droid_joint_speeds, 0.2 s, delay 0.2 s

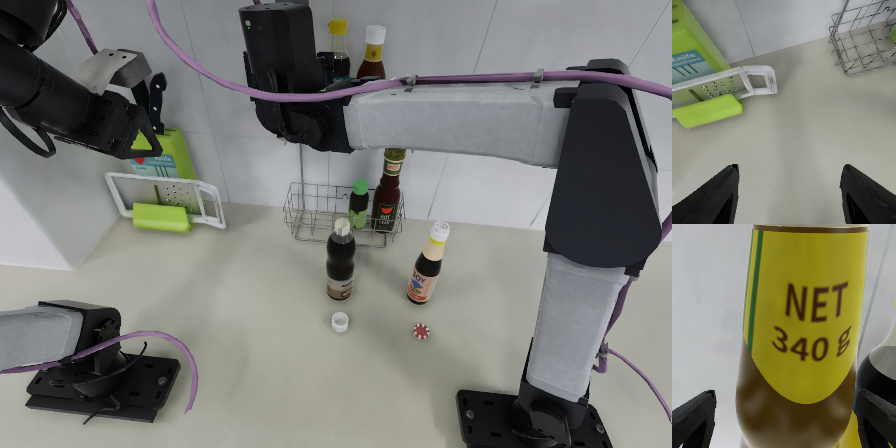R joints 61 107 92 8 54 4, 372 79 367, 99 11 -7, 11 -99 2, 72. L joints -4 53 74 -74 8 10, 211 272 304, 58 -18 -79, -29 -96 0, 54. Camera -170 -30 548, 72 4 -69, 9 -100 4

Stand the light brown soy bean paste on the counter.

[0.01, 0.02, 0.01, 0.02, 0.05, 0.01, 0.62, 0.00, 0.00, 0.00, 0.00, 0.00, 0.00, 0.40]
